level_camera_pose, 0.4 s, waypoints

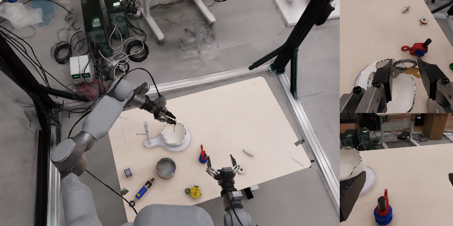R 250 1128 373, -8 27 96, 100 -2 9, 100. L 44 1118 542, 76 62 -19, 4 -33 -94, 31. Camera 1315, 2 89 46, 100 -2 0
R563782343492527596600498509100 L511779386576562481504467406031

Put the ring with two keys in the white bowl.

L513788383577560479502464407000
